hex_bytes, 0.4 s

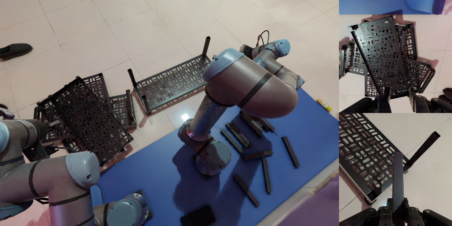R 380 836 697, -39 82 43, 32 -32 89, 21. L -423 581 190, -25 89 38, -86 -3 -50, 36. Camera 1003, 0 92 40, 100 0 0

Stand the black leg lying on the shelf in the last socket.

8038367DF6FF826334FEB800800800800800800957
